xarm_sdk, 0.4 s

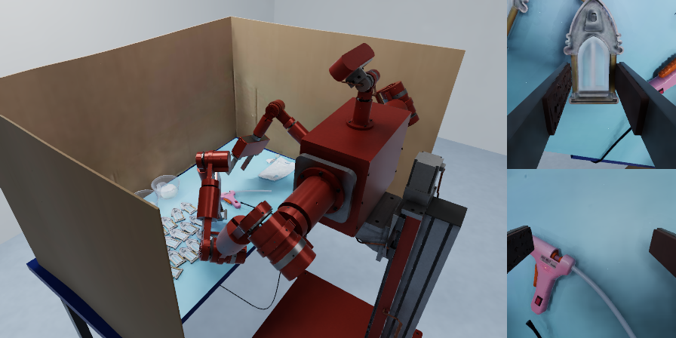R 525 -144 84, 38 28 -88, -1 -95 -31, 94. L 421 85 57, 7 -29 -95, 59 -76 28, 34. Camera -256 804 924, 49 -67 -56, -81 -59 0
right.set_servo_cartesian([525.1, -143.6, 83.9, -160.5, -21.0, -7.9])
right.set_gripper_position(850)
left.set_servo_cartesian([420.5, 85.3, 57.0, 163.7, 6.8, 36.1])
left.set_gripper_position(311)

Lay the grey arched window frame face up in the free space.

right.set_servo_cartesian([527.1, -124.8, 103.0, -150.2, -22.6, -8.0])
left.set_servo_cartesian([442.4, 66.4, 82.8, 152.6, 20.1, 38.3])
left.set_gripper_position(211)
